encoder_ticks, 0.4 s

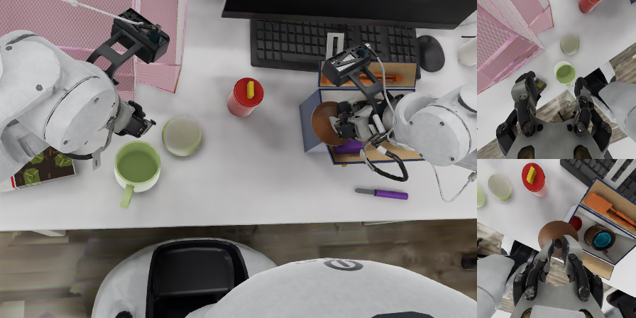R joints 33 -35 -38 -127 16 36 43, 366 -162 190, 31 19 -93, 50 -86 -1, 15. L joints 17 -20 -18 -126 5 15 -66, 360 199 217, 25 -28 -93, -61 -79 7, 69. Camera 151 189 851, 20 -24 -95, -4 -97 24
2419,1648,1619,601,2227,2453,2539,15,2244,1825,1844,618,2102,2221,1301,69

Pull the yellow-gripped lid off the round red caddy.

2470,1746,1595,601,2168,2379,2603,0,2223,1656,1838,686,2143,2375,1207,62
